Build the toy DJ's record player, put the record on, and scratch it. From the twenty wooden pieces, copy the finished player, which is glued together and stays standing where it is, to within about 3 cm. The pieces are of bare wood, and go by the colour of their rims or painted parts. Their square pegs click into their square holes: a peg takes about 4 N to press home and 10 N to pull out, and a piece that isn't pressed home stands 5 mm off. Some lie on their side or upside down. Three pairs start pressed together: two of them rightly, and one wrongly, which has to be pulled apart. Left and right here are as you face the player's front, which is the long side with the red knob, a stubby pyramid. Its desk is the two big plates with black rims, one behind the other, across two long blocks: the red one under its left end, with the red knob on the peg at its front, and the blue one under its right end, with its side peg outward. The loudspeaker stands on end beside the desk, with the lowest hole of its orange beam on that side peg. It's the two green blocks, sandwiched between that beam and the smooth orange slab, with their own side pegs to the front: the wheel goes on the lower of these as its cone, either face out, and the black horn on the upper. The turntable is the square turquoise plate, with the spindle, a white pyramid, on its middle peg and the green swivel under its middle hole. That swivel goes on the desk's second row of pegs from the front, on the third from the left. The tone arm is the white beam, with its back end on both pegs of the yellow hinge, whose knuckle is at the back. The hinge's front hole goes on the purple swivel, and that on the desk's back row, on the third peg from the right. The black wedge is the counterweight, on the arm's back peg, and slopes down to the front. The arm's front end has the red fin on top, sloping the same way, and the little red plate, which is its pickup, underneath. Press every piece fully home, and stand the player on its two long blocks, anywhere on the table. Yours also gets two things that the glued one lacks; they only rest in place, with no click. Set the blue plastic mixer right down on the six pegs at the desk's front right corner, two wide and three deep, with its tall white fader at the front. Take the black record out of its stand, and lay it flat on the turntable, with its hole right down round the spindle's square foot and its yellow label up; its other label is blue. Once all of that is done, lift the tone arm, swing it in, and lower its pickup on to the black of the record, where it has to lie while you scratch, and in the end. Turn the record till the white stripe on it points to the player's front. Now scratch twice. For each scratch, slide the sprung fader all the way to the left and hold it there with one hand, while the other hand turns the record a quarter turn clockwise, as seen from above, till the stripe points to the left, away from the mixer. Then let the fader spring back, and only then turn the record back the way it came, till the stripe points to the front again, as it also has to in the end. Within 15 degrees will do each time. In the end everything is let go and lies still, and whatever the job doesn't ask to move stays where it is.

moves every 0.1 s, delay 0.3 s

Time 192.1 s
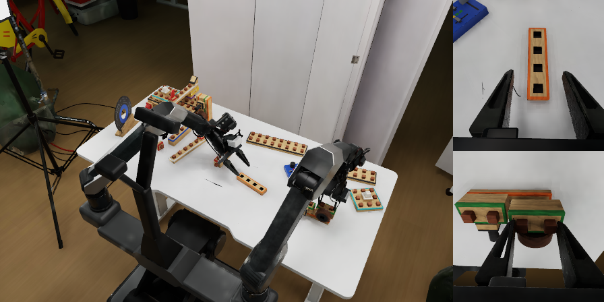C544 R585742436499600500585501448045 L516747482565549443434500425058

R501497500 L500501498
R501497500
R501497500
R501497500
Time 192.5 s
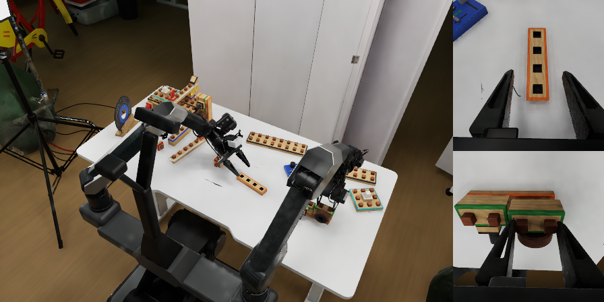C544 R584743436499600500586501448045 L516747482565550442434500425058

R500497500
R500498500
hold
hold
hold
